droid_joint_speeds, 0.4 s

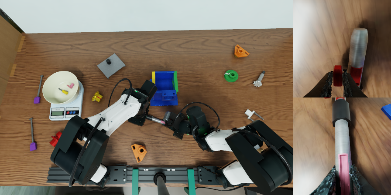R joints 30 99 16 38 -32 -27, 221 -24 14, 27 75 -60, 94 -35 -1, 16. L joints -33 101 59 -49 0 -103, 246 95 36, -2 1 -100, 95 -32 -2, 8. Camera 68 33 799, 34 4 -94, 0 -100 -4

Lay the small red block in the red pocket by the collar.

[0.00, 0.00, 0.00, 0.00, 0.00, 0.00, 1.00, 0.00, 0.09, 0.12, -0.02, 0.00, 0.02, 1.00]
